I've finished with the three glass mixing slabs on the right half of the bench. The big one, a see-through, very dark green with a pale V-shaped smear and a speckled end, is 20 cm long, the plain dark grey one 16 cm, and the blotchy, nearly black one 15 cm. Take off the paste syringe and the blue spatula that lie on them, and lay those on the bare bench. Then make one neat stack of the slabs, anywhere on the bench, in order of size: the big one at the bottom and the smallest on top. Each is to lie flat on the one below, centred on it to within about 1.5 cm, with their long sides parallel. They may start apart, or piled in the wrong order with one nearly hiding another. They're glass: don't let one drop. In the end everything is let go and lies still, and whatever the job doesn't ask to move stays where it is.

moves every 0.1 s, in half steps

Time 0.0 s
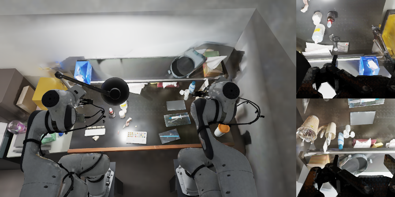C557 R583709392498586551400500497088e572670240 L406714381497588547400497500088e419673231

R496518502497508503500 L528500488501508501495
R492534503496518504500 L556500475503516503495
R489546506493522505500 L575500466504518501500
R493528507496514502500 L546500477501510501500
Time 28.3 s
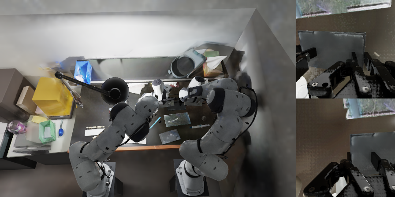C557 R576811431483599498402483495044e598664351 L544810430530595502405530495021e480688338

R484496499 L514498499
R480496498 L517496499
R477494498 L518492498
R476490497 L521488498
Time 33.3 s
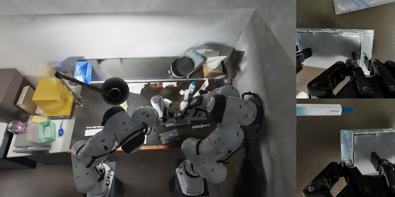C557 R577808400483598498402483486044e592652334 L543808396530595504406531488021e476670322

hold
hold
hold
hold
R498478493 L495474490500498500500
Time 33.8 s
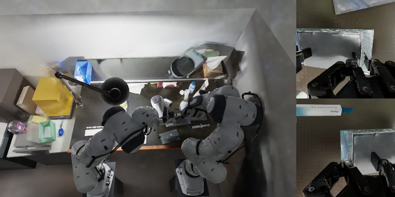C557 R577808400482598498403482486044e590651333 L542807396531595504406531488021e475669322

R494456486499498501500 L491450481
R487452467497496503500 L480446457500494500500
R478464456499494504500 L469466439499492501500
R483486468 L476492456
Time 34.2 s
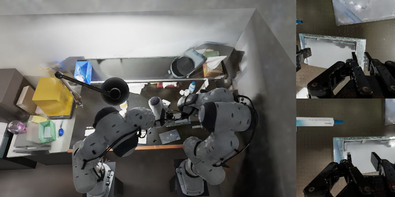C557 R574800394481598496403480484044e579646324 L539799388531595505406531484021e469661316

R486494468500496506490 L480496457501496501500
R477498460499494507490 L475496453500494500500
R477496449499494507493 L466496433500492500500
R474494446500494503493 L469494430500492500500
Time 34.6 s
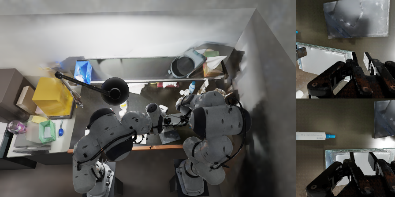C557 R570799384477597494405476480034e570645319 L534799377530595506407531480021e465657312

R470496447499492507492 L472496436500492500500
R475498450499494507492 L469498442500494500500
R487498469 L481496461
R488496478500496503492 L486498471500496500500
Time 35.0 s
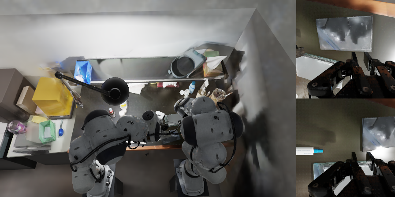C557 R566799376474596493407473476025e561644312 L529798367530595507408531477021e460653308

R485498478502496504492 L489498474
R488498475502496504500 L487498467
R491498481 L488496472500496500500
R491498486499498501500 L489498482
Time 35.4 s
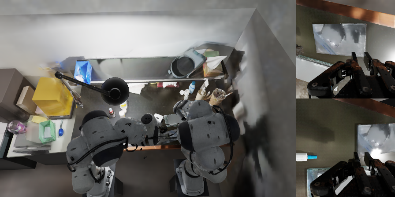C557 R564799371472596492408471474018e557644308 L526798362529595508408530475021e458652307

R494498489 L494500483
R494498489 L495498485
R494498489500498503500 L494498486
R492498488 L492498485500498500500
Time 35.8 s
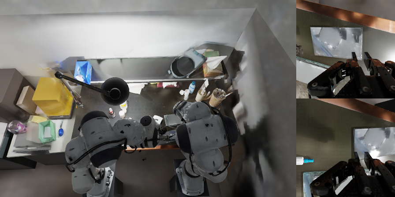C557 R562799369471595491409470473018e555645306 L525798359529595508408530474021e457651306

R495500490 L494498486
R498500496 L498498490
Re490502496 L500498497
Re490502499
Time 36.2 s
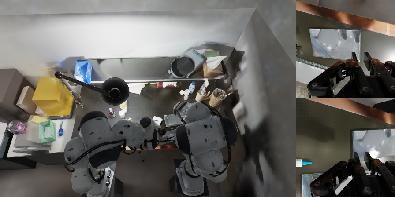C557 R562799368471595491409469473018e555645306 L525798358529595509408530474021e457651305

hold
hold
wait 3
R501528499 L503528497
R504552496 L505552494
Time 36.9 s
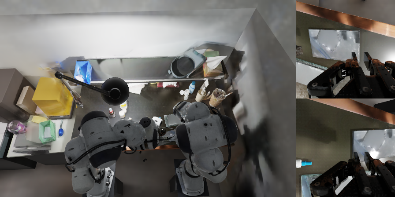C557 R562802367471595491409470473018e557645309 L524801357529595508408530473021e458652306

R506550497 L508552497
R504532501 L511536502
R499522501 L509522502
R494520497 L504520504
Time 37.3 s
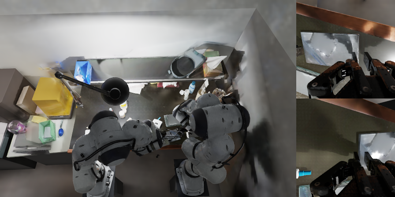C557 R562809367470595491409469473018e571645321 L526808357529595508409530473021e465657309

R496514499 L509518502
R497504500 L510506504
R493502499 L509504502
R490502496 L510504504
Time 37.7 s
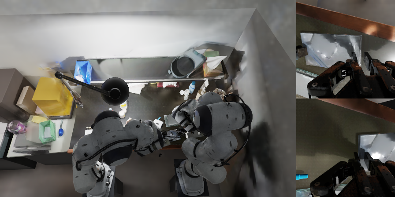C557 R561810367470595491409469473018e575646324 L527809357529595508409531473021e467658309

R490500496 L510506504
R490500496 L510504504
R491500498 L513504504
R490498496 L513502504
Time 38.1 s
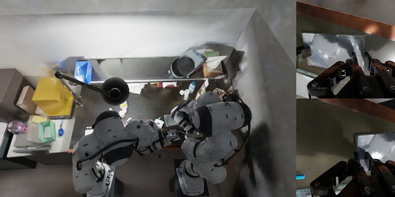C557 R560810366471595492409470473018e574646324 L528809358529595508408530473021e468659309

R486498495 L516500504
R484494494 L516494504
R481492494 L519490503
R483486492 L519482503
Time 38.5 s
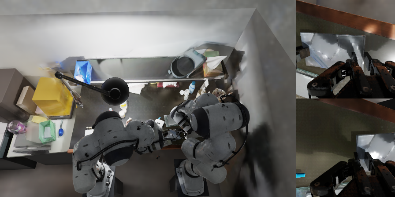C557 R560809366472596493408471473019e570645322 L528809358528596508408529473021e468658309

R483482492 L520474502
R481486491 L518478501
R481496494 L518488501
R481502494 L520494502
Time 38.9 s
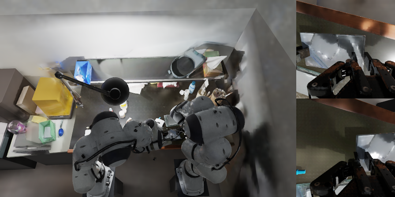C557 R560807366472596493408471473019e564644317 L528807358528596508408529473021e466657308

R483502495 L521494503
R483500495 L521492503
R483500495 L521492503
R483500495 L521492503
R483500495 L521492503
R483500495 L521492503
R483500495 L521492503
R483500495 L521492503
R483500495 L521492503
R483500495 L521492503
R484488496 L526480507
R486476501 L529468510
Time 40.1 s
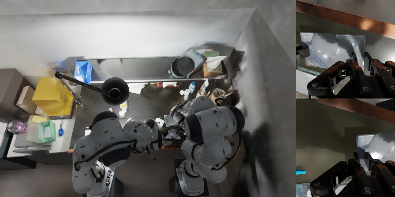C557 R560806367472596493408471473019e564644316 L529806358528596508408529473021e466657308

R489470509 L531464520
R489476515497502506500 L531468528501504496500
R498488528497504506500 L539480544501506496500
R506494538496504507500 L547484555501506496500
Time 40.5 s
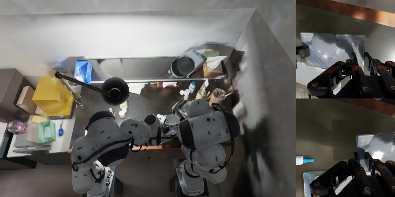C557 R562802371472596494408472475019e558645311 L531802363528596508408530475021e463655308

R509500549496506504500 L551490566500506497500
R511502553496506504500 L552494570500508497500
R511502553496506504500 L554494569500508497500
R509500555496506504500 L554494569500508497500
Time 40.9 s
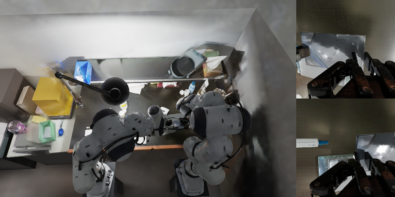C557 R568801382471596495406471480019e571645320 L536801376529596506407530479021e467659312

R511502553496506504500 L554494569501508499500
R509502555497506503500 L554494569500508497500
R509504552497504503500 L552494564500508497500
R506504546497504503500 L550496557500508497500
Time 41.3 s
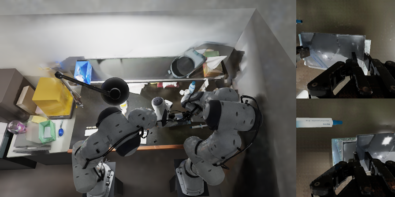C557 R575801396471596497406470485019e586647327 L543801391529596504406529485021e472665318

R495504526 L540496534
R489508515 L533502520
R486512512496502502500 L530504517
R486520512 L530512517501502496500
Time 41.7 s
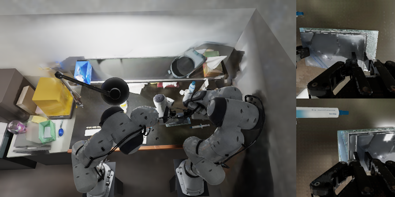C557 R578803400471596497405471487019e591650330 L545803396528596504405529486021e475668321

R483524504 L527516509
R481520497 L524512500
R482512499 L524506500
R483508498 L524502500
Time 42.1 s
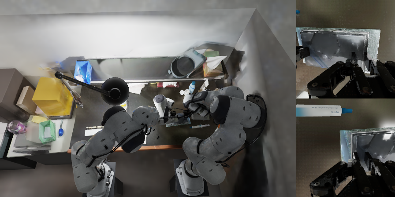C557 R578806400470595496405470487019e595652333 L545806397529596504405529487021e476670323

R483506498 L521500501
R486506498 L517500499
R489504500 L513502498
R494502500 L507502498
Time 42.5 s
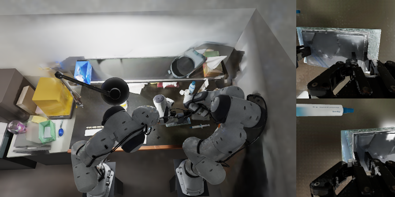C557 R578807400470595496405470487019e596652333 L546806397530595504405530487021e476670323

R497500500 L501502496
R503498500 L496500496
R507496501 L491496495
R513494504 L489494498
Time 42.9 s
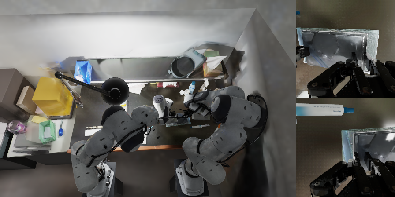C557 R579807401470595496406469487018e596652333 L545806396530595504406531487021e475669323

R510494501 L493496499
R503496500
hold
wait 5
R506474500501500501507 L497476500
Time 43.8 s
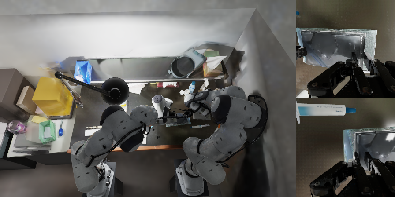C557 R580806401469595496406469487019e595652332 L544805396530595504406531487021e474668323

R513450501501500501507 L493452499
R518434501500498500523 L487434496500500500522
R516438501499498499518 L483436492499500501522
R519446503499500501540 L481446494500500503540
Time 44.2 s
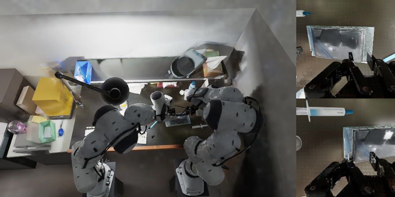C557 R583794401470595496406470487043e585647325 L542793396531595504406531487038e468662320

R527448503500500503532 L483448495499500501537
R517470502500500503523 L488468495499500501528
R504490501500500500513 L493490496499500501518
R497506500 L498506496500500503508
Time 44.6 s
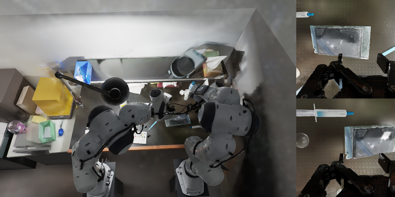C557 R586788401469595496406469487071e580645322 L540788396531595504406531487071e465659318

L500504497
hold
hold
hold
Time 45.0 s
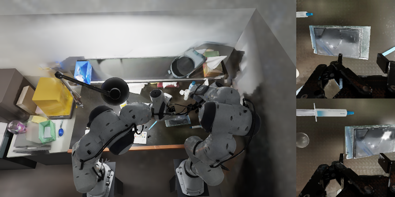C557 R586789401469595496406469487071e580645322 L540788396530595504406530487070e465659317

hold
hold
hold
hold
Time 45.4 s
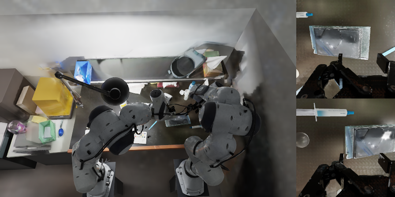C557 R586789402469595496406469487071e580645322 L540788396530595504406530487070e465659317

hold
hold
hold
hold
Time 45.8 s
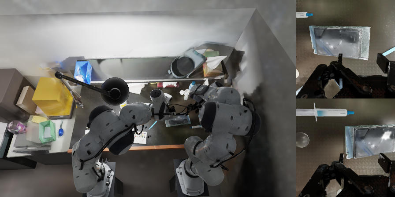C557 R586789402469595496406469487071e580645322 L540788395530595504405530487070e465659317

hold
hold
hold
hold
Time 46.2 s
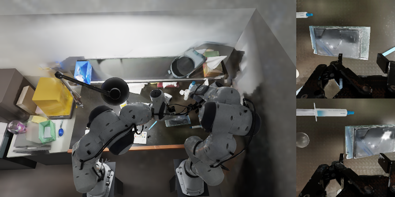C557 R586789402469595496406469487071e580645322 L540788395530595504405530487070e465659317

done
